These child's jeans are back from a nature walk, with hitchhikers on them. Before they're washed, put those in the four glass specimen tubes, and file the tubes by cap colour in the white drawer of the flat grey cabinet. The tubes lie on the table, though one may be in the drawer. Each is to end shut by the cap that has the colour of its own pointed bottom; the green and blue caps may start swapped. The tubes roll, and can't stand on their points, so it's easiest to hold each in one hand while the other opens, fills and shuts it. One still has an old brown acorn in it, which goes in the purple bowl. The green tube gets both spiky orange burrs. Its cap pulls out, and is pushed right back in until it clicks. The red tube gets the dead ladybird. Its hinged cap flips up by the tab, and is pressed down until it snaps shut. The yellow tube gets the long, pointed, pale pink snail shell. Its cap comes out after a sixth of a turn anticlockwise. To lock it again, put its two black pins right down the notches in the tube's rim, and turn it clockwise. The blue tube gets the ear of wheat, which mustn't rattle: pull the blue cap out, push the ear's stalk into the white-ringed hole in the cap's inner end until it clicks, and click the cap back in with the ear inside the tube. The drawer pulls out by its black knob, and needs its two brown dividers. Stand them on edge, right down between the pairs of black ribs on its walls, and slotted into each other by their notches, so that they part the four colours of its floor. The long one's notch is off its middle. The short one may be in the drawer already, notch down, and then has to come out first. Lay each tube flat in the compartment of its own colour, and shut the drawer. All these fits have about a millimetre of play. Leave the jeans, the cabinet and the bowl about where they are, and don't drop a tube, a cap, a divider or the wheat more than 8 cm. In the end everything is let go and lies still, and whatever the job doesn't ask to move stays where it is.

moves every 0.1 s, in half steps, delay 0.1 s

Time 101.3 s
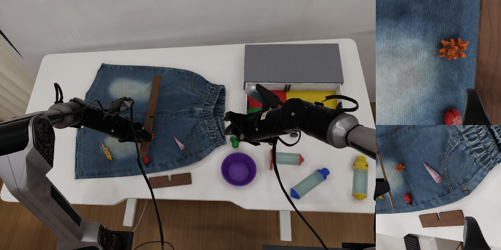C564 R507672321445581520577558475029 L444696330555584498583446486035

L591458479503516480490
L573460484503516482490
L573458480503514482490
L577456476503516480490
L589454469503516478490
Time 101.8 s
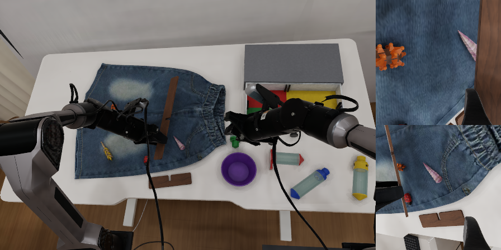C564 R507672321445581520577558475029 L457694326561579493578439484035

L571458476505514482490
L569456474505514482490
L573454470503516480490
L584452462503516478490
L568454468503514480490
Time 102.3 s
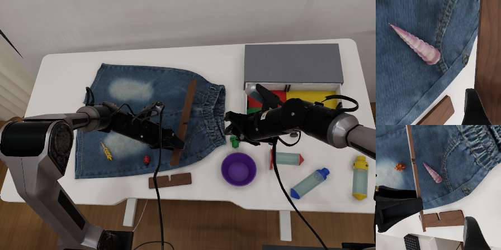C564 R507672321445581520577558475029 L472691319567573487571432483035

L566452467503514480490
L570450460501514478490
L576450454501516478490
L564452461503516480490
L554454465503514480490
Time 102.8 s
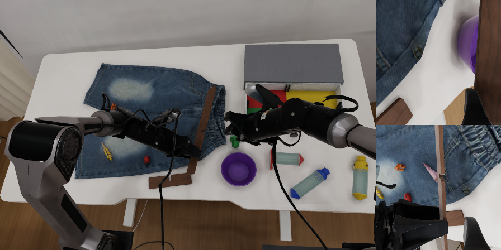C564 R507672321445581520577558475029 L483689312571568482566427483035

L546454470503512482490
L544454470503512482490
L541456474505512482490
L535458478505510484490
L529460482505510484490
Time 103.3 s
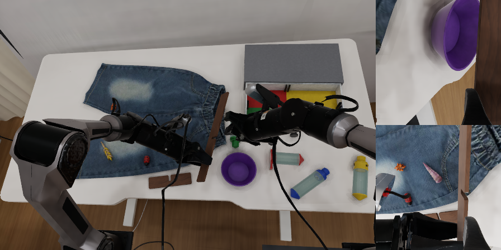C564 R507672321445581520577558475029 L489687306574564478562423484035

L527460485505510486490
L525460485505510486490
L525460485505510484490
L525460485505510484490
L521460487505510486490
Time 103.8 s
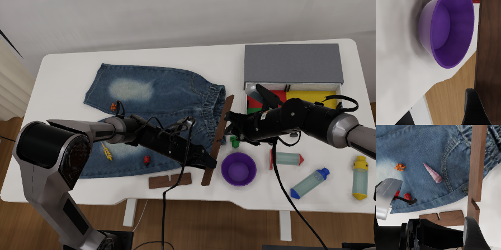C564 R507672321445581520577558475029 L492686304574563477561422484035

L518462491507510486490
L514464493507508488490
L514464495507508488490
L514464495507508488490
L512464497507508488490
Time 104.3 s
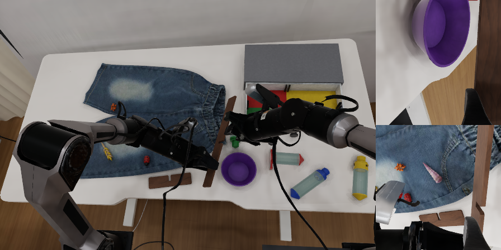C564 R507672321445581520577558475029 L493684303575561476559421483035

L510472497507506490490
L506482500506504494490
L504490502
L502496502
hold
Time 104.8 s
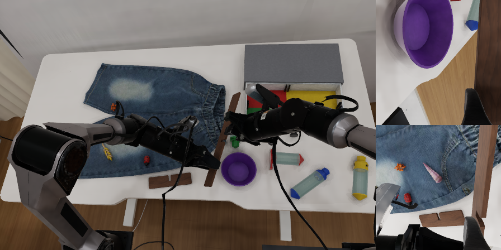C564 R507672321445581520577558475029 L494681303577559476555419479035

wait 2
R492514502
R484526505
R478530505
R478524505
R480518507
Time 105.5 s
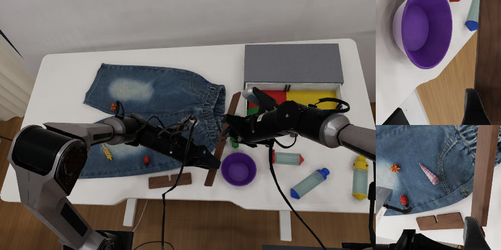C564 R504678321446582519578557474029 L494681303577559476555419479035

R484512507
R484508509
R484508507
R484508507
R486508507
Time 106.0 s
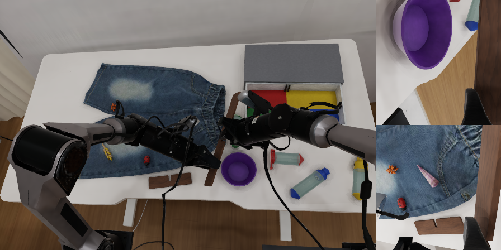C564 R503681321446582519578557474029 L494681303577559476555419479035

R488502507
R492496506
R494494504
R494494504
R494494504
R494494504
R496496502
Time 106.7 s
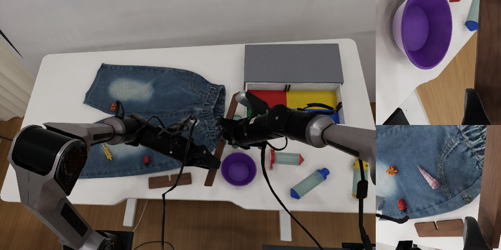C564 R501681322446582520577558475029 L494681303577559476555419479035

hold
hold
hold
hold
R500500500500500500471
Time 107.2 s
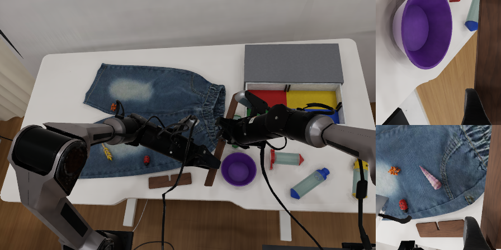C564 R501681322445581520577558475029 L494681303577559476555419479036

R500500500500500500471
R500500500500500500485
hold
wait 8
L500500500500500500520
L500500500500500500520
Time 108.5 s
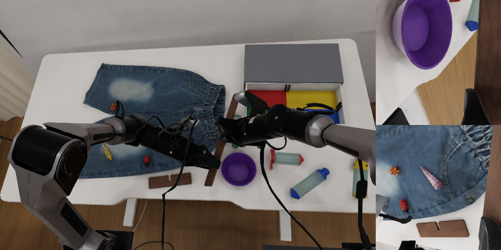C564 R501681322445581520577558475005 L494681303577559476555419479037

L500500500500500500517
hold
hold
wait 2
L466476510
L433452520
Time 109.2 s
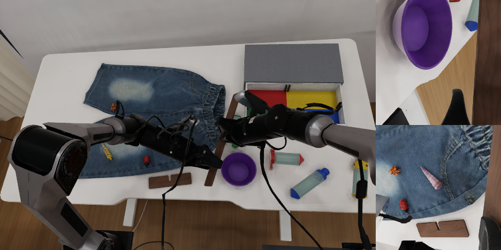C564 R501681322445581520577558475005 L494681303577559476555419479054

L441458517
L466478504
L490496495
L496500494
L496500496
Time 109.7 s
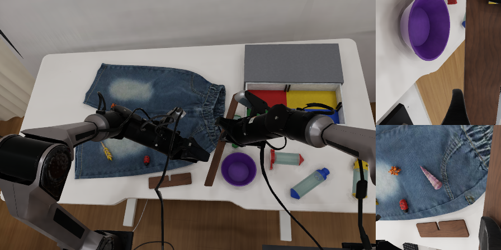C564 R501681322445581520577558475005 L486675306577559477555419479054

L496500496
L498500496
hold
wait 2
R523494517492508500497 L493512486502510508500
R548488536482518501497 L487526473505518516500
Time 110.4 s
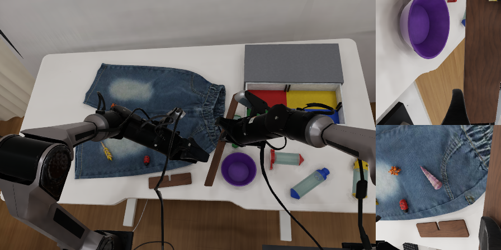C564 R502681323446582520577558473005 L485676304576560474556420478054

R554486539480520501497 L486530469505520518500
R562486543474526499497 L482536469509524524500
R566490543470528498497 L478542467513528527500
R548494530476522497497 L483534479511520521500
R551498527476524495497 L479534481513522521500
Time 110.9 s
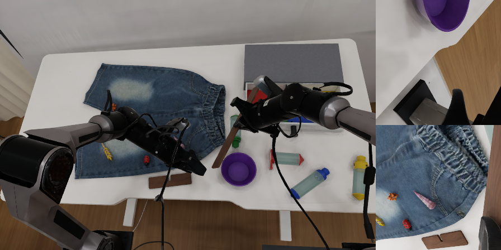C564 R514679332449585516571552452005 L482681298562570465561429465054

R558502531474528493497 L475538481517524523500
R568502539470536492497 L469542482521530527500
R574504538467540488497 L465544482521534527500
R574506534469540486497 L463542486523534527500
R574508532471540485497 L463538490523534527500
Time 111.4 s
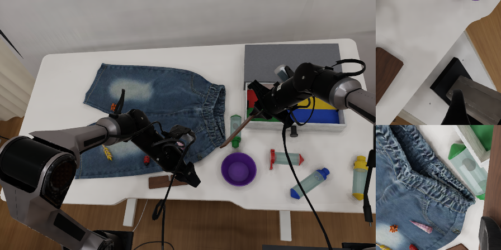C564 R525680339458590511560537429005 L477688294543582463561443445054

R572510532473540485497 L466536496525534525500
R572512532473542483497 L468532502527534523500
R570512530475544481497 L470530508527534521500
R568512529477544481497 L473528511529534519500
R565512527479544479497 L477524517529534517500
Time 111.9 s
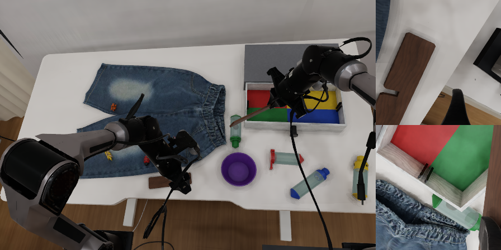C564 R538683346471595506540518410005 L470693293521593469551463422054

R566514529481546479497 L479520521531534516500
R564514529483546479497 L485516525531534514500
R562514529485548479497 L489514527531536512500
R558516529487548479497 L495512528533536510505
R553516527489546479497 L500510530530536508505
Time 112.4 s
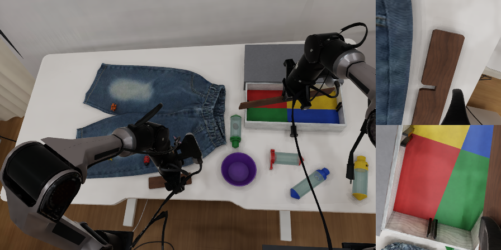C564 R550687354487599503510504401005 L466696297503599485530485406058

R539510518491532482497 L503508524524526503500
R527516511493524488497 L505504520518520501500
R518520507496516492497 L509504514514514499500
R514524505498514492497 L509502512512512499500
R512522505500512494497 L509502512512510499500
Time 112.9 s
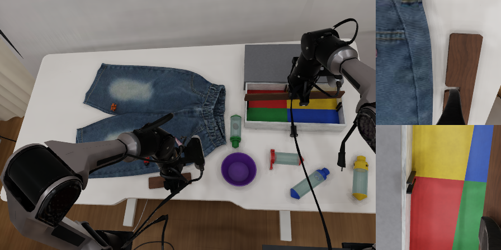C564 R554691355494600500498500400005 L466696300500600494518494402059

R511516509500510494497 L509502510510510499500
R507514510502508496497 L508502508510508497500
R506514508502508496497 L508502508508508498500
R506514508502508496497 L510502507508508498500
R504512508500508496497 L508504508508508498500
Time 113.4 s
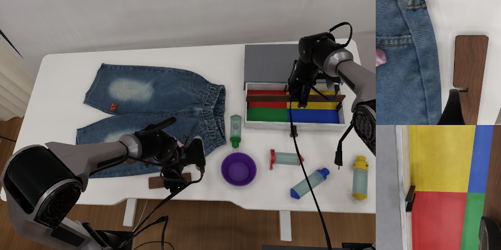C564 R555695357497600500493500400005 L466696301499600498513498401059

R504508504500506496497 L508504508508506498500
R502500504 L508504506506504498500
R502496504 L508502504
R504496504 L508502502
R504496504 L508502502
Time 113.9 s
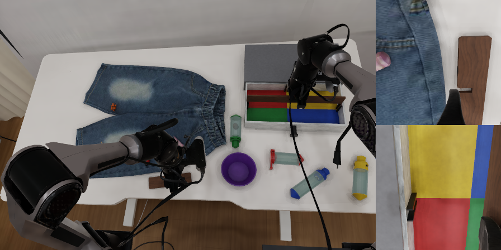C564 R555696357498600500491500400005 L467696302499600499511499401059

R502496504 L506502502
R500496502 L504502502
hold
hold
hold
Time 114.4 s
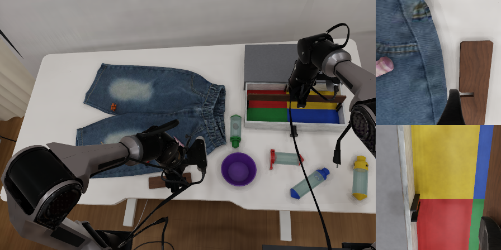C564 R556696357498600501490501400005 L468696302500600501511501401059

hold
R502504498
R502510498500498498497
R502514498
R502516496
R502516494
R500516492
R500516492
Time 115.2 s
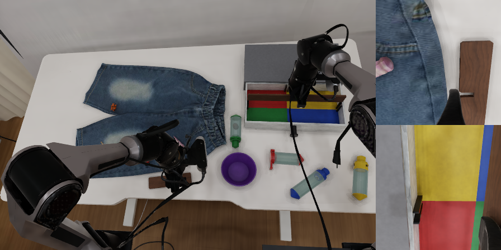C564 R556697358499600502491502400005 L468696302500600501511501401059

R502516492
R502516492
R502516492
R502514494
R502512492
